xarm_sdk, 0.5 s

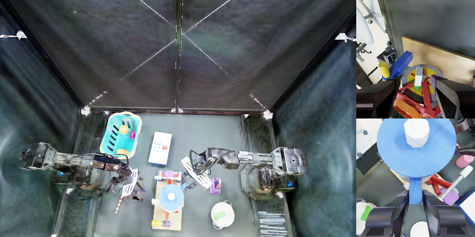R -75 -42 292, -37 39 -85, 73 69 0, 17. L -103 156 161, -47 -42 -78, 87 -5 -50, 42. Camera -229 5 1247, 44 -1 -90, 2 -100 2
right.set_servo_cartesian([-74.8, -41.6, 292.2, -179.9, -32.2, 133.2])
right.set_gripper_position(236)
left.set_servo_cartesian([-103.1, 156.1, 160.9, -147.3, 22.6, 100.6])
left.set_gripper_position(587)

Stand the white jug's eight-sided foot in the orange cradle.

right.set_servo_cartesian([-72.6, -43.8, 281.9, -179.9, -32.5, 132.9])
right.set_gripper_position(0)
left.set_servo_cartesian([-103.1, 156.1, 161.1, -147.3, 22.6, 100.6])
left.set_gripper_position(607)
